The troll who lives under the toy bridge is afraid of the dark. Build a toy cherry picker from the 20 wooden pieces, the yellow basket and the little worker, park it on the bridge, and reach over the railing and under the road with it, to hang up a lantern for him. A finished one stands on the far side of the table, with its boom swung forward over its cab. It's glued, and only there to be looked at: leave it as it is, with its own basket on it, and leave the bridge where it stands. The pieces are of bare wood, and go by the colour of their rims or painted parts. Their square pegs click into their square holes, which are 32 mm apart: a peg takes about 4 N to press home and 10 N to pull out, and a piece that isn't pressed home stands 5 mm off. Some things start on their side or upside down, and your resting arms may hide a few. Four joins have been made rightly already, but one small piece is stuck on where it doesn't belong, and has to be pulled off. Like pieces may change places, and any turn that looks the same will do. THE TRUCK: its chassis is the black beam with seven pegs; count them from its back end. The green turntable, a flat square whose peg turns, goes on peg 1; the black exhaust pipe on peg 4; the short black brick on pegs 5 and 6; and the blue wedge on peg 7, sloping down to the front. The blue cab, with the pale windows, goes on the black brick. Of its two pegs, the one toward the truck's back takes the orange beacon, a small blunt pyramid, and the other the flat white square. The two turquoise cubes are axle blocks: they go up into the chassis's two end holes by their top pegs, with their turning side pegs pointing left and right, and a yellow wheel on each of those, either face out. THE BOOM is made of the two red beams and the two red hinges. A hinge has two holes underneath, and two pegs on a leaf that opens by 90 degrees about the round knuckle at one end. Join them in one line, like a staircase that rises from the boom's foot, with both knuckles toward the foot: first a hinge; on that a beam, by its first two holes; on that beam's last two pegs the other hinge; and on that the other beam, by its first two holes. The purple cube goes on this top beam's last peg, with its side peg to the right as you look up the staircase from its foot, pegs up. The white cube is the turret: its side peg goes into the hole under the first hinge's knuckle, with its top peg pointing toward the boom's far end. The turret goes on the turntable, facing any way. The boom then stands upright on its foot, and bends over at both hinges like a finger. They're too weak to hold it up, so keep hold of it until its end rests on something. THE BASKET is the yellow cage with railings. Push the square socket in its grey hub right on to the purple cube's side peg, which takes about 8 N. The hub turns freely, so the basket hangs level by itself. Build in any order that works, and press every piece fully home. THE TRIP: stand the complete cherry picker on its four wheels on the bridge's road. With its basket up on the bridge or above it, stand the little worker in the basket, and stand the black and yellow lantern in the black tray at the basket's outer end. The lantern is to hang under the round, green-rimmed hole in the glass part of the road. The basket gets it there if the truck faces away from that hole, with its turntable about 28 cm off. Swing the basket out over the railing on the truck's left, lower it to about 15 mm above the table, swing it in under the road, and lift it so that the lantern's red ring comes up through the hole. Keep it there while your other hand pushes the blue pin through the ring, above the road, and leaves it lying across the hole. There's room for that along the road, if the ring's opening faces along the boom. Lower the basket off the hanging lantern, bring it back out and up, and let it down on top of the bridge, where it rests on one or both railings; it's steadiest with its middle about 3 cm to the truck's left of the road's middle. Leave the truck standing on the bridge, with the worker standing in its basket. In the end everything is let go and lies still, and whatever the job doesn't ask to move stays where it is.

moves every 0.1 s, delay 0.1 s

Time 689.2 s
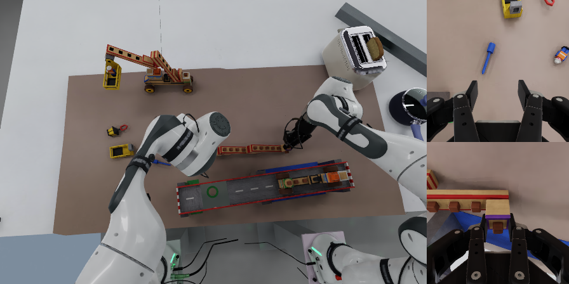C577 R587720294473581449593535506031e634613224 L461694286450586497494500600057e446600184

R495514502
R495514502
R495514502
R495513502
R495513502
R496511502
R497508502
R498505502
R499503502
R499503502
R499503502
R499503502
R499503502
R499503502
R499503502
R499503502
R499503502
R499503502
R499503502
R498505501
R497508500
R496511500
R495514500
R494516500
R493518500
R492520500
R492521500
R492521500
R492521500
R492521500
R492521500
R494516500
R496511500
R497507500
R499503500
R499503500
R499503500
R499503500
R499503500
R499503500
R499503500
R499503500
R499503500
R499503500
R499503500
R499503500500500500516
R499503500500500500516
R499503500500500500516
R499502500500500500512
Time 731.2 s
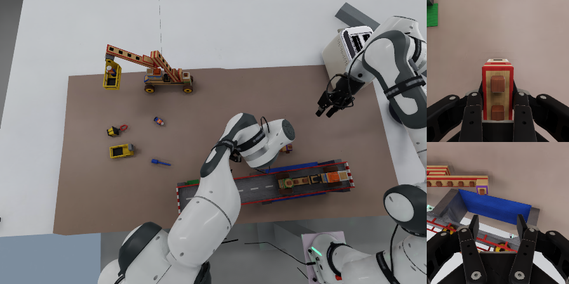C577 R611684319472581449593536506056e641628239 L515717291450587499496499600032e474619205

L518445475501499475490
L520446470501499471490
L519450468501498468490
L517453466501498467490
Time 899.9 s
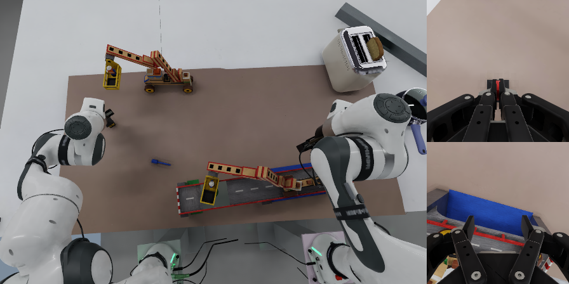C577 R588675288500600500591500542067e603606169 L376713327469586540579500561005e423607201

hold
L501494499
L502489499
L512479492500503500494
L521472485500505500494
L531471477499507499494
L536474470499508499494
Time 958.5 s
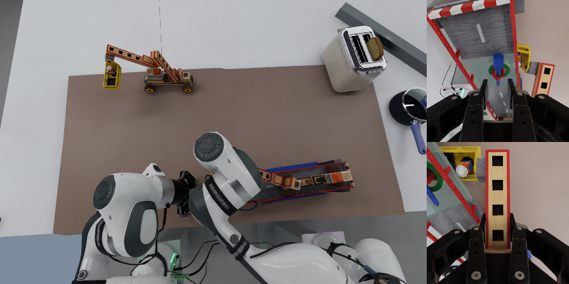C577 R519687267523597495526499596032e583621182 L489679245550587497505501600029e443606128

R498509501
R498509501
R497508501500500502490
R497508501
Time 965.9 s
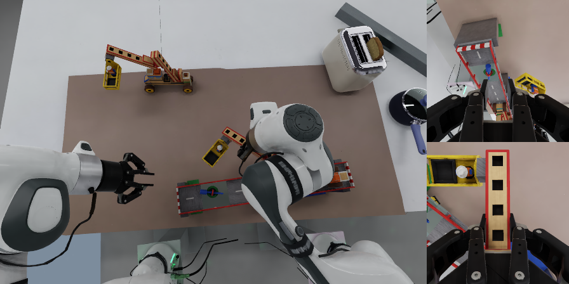C577 R529663285487599511563499578032e597609175 L455652255551586497505500600029e439602140

R489500479503484504490
R487504478502481502490
R485507476501480500490
R486508474501480499490
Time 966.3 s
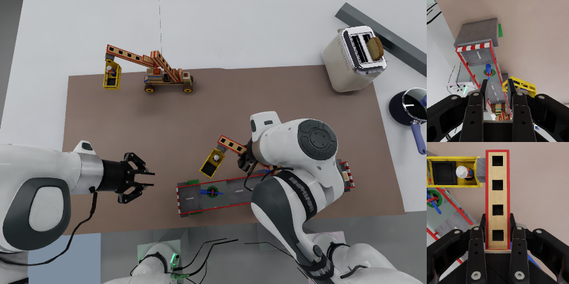C577 R526661279481598511554501584032e604605170 L455652255550586497505501600029e440601140

R487509475500481498490
R491508481500485499490
R493509484500487498490
R495509486499488498490
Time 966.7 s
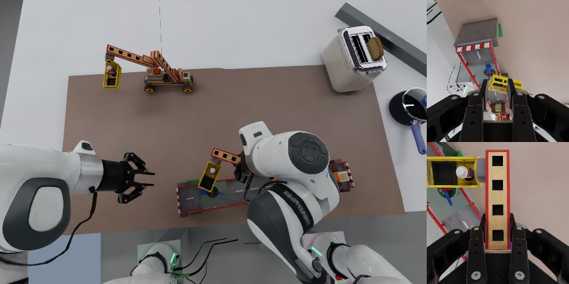C577 R522662271481598508538499593032e606604169 L455652255550586497505500600029e440601140

R496509487499489498490
R497510489498490497490
R497512491498491496490
R498511494498493496490
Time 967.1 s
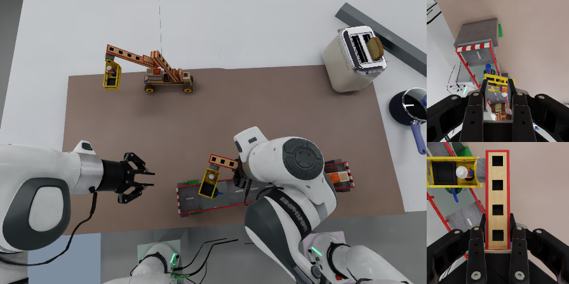C577 R520663267482598507531499595032e607604168 L455652255550586497505501600029e440601140

R498511497498494495490
R499510500498496495490
R499508501498497495490
R498505502499497496490
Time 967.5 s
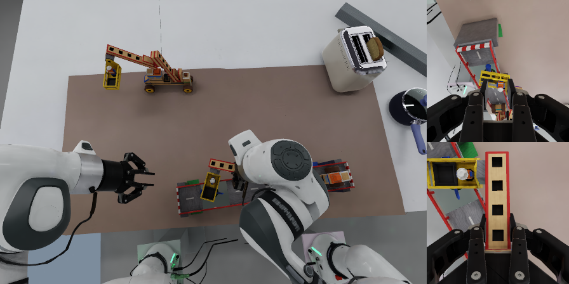C577 R520666265485599505527500596032e606604170 L455652255550586497505501600029e440601140

R499503503499498497490
R499502503500498497490
R500501503500498497490
R500501503500498498490
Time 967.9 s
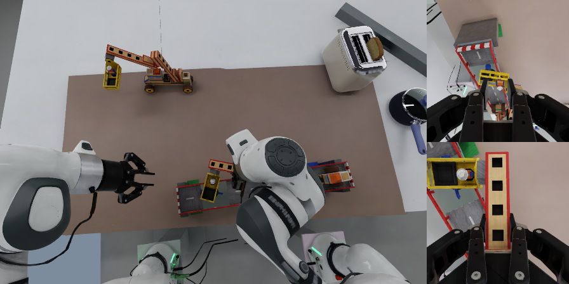C577 R519667265487599503527501596032e605604171 L455652255550586497505500600029e440601140

R500501502501498498490
R500501502501498498490
R500501502
R500501502
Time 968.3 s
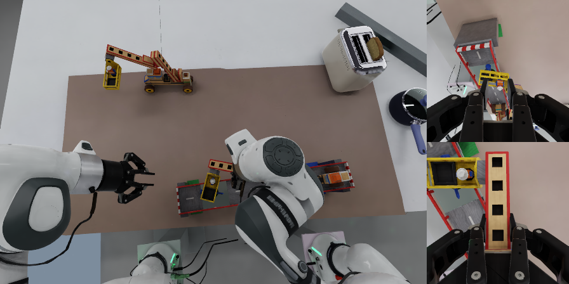C577 R519667265488599503526500597032e605605172 L455652255550586497505500600029e440601140

R501501502
hold
hold
hold
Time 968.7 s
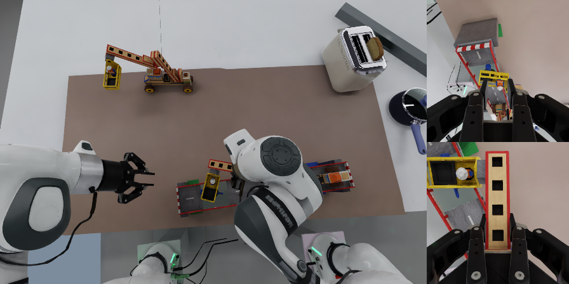C577 R519667266489599503525500597032e605604172 L455652255550586497505501600029e440601140

hold
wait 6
R500501501500500500524
R500501501500500500524
R500501501500500500524
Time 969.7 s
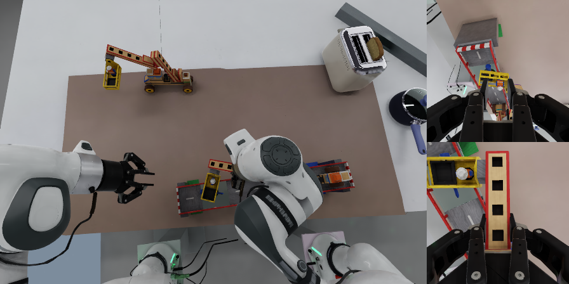C577 R519667266489599503525500597035e605604173 L455652255551586497505500600029e440601140

R499501500500500500518
R498500499500500501505
R497499498
R498499498
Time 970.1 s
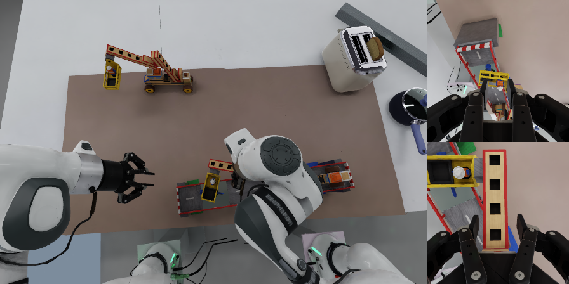C577 R520668266490599504525499597056e605604173 L455652255551586497505500600029e440601140

R498499497
R498499497
R498499497
R498499497
R499499498
R500495499
R501491499
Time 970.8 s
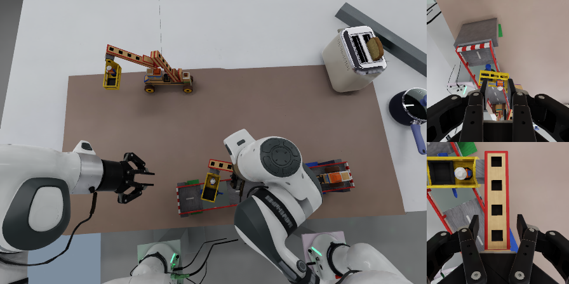C577 R519667266489599504525499597056e605604172 L455652255551586497505500600029e440601140

R502482499
R502472498
R503463498
R505458499
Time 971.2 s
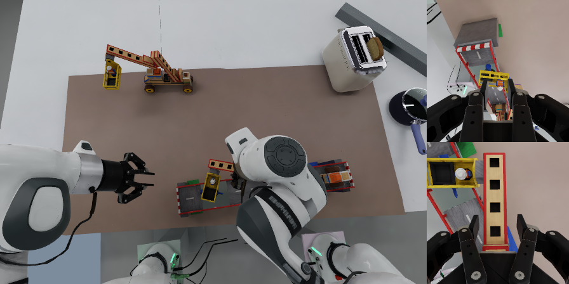C577 R519664267488599505525498597056e606604173 L455652255551586497505500600029e440601140

R508460509
R510463521
R513470534499501497500
R514475542499500497500
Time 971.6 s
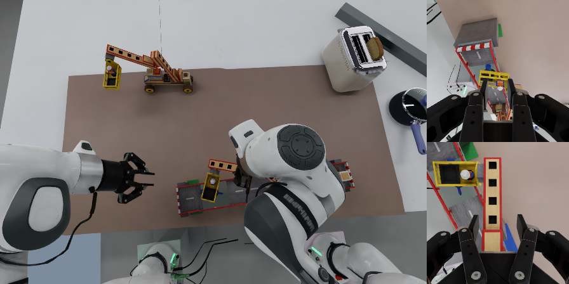C577 R520653269486599504525500597056e606604176 L455652255551586497505500600029e440601140

R511482534499500497500
R516488531
R521494530500501497500
R516499523501501496500
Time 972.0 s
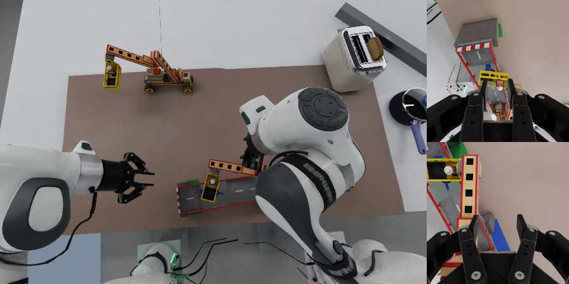C577 R526647280486599503525501597056e605605183 L455652255551586497505500600029e440601140

R523502521500501496500
R529504519500501496500
R533505518500500496500
R541506519500500497500
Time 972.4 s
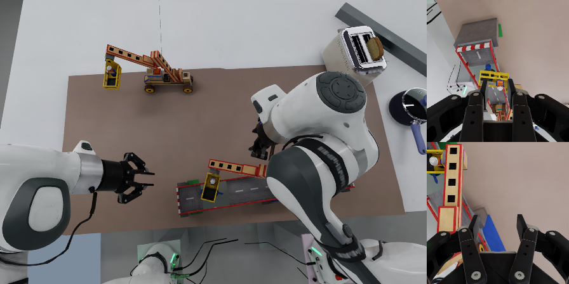C577 R533646286486599503525500597056e606605185 L455652255550586497505500600029e440601140

R545507518500500497500
R544507515
R543507514
R542506513
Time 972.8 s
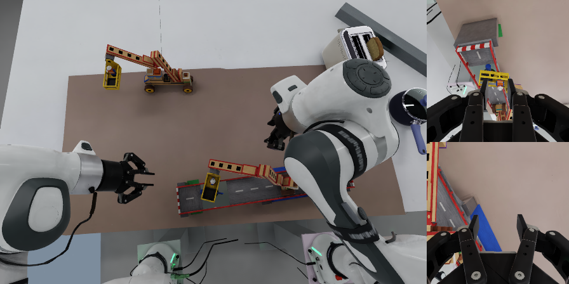C577 R544647291488599504525499597056e608604185 L455652255550586497505500600029e440602140

R540506513
R537506512
R531505510
R526504509
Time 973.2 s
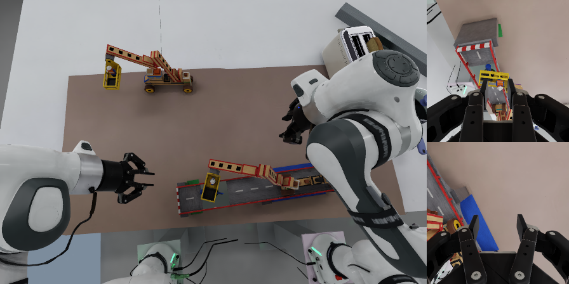C577 R558649296488599504525500597056e614602186 L455652255550586497505500600029e440602140

R521504507
R518503506
R514502505
R512502504
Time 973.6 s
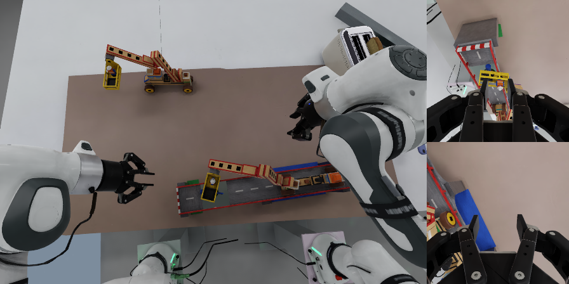C577 R564650298487599503525500597056e617601187 L455652255550586497505500600029e440602140

R511501504
R512501504
R512501505
R512501505
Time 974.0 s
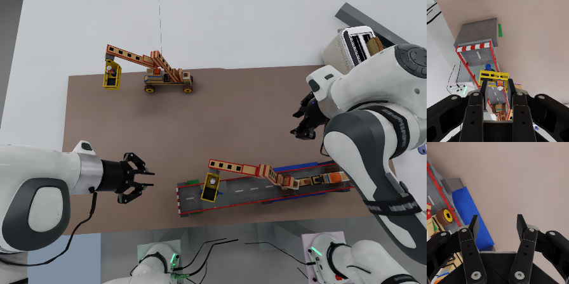C577 R567650299487599503525500597056e618601187 L455652255550586497505500600029e440602140

R509501503
R506501502
R504501502
R503500501
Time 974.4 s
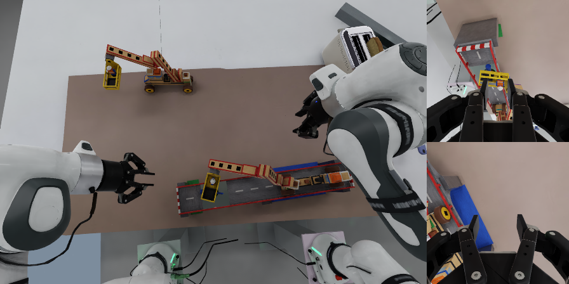C577 R569650300487599503525500597056e618600187 L455652255550586497505500600029e440602140

R503500501
R503500501
R502500501
hold
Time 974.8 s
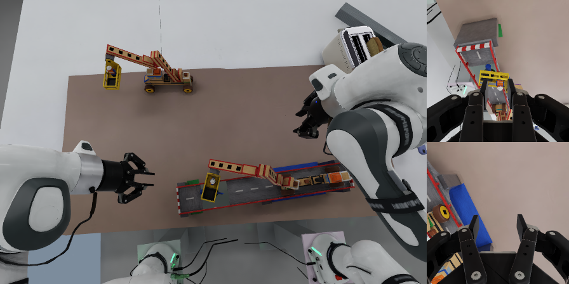C577 R569650300489599503525500597056e619600187 L455652255551586497505500600029e440602140

hold
hold
hold
hold
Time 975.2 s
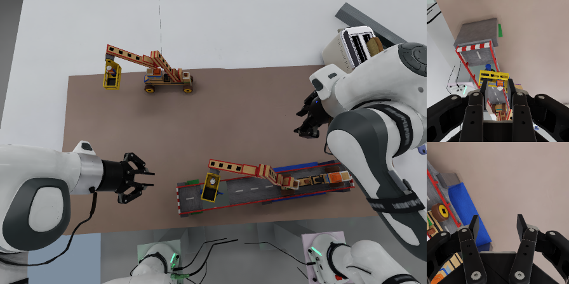C577 R570650300489599503524499597056e619600187 L455652255551586497505500600029e440602140

hold
hold
hold
hold
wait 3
